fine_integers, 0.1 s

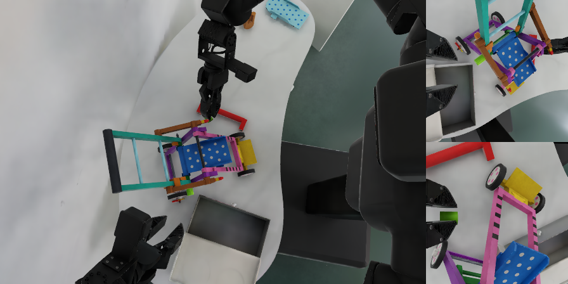R 403 -122 131, -5 59 -80, 52 70 49, 20. L 415 212 308, -24 -48 -85, -96 21 16, 36. Camera 329 160 963, 5 -23 -97, -98 -21 0
40341,-12181,13132,-7360,-26993,-8667,1966,41463,21186,30834,16779,-19958,2942,3608

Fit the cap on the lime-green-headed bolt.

42006,-11508,13685,-8299,-26800,-9478,0,41546,21410,30357,17367,-18846,3076,3622
